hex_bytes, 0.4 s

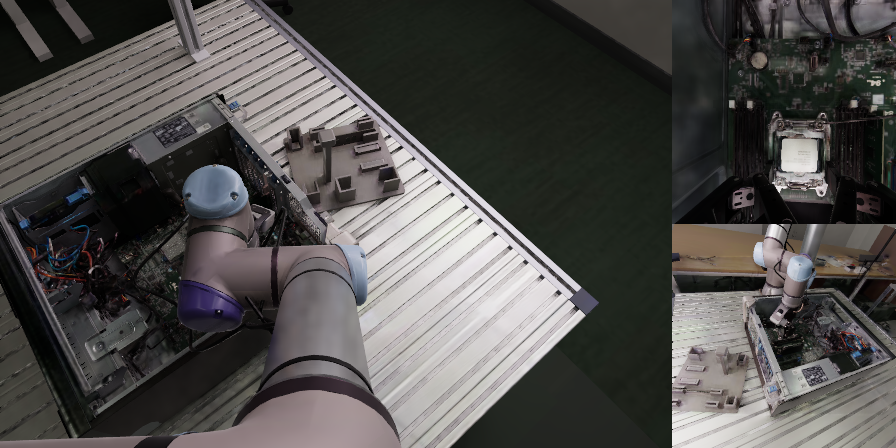R -149 790 319, -1 100 0, -62 -1 79, 59. Camera 824, 1 87 49, 100 -1 0

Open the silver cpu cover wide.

85F7FD6EA80080080071A
